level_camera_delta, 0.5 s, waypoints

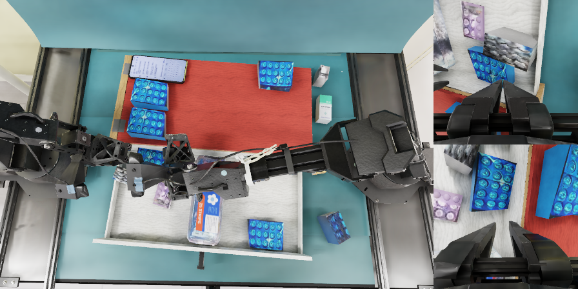R -115 706 158, -37 85 37, -2 -40 92, 14. L -238 710 162, 40 91 -5, -91 41 11, 0. Camera 806, 1 96 28, 100 -1 0

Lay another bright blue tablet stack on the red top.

R498541495501501499499 L495542496493500501500
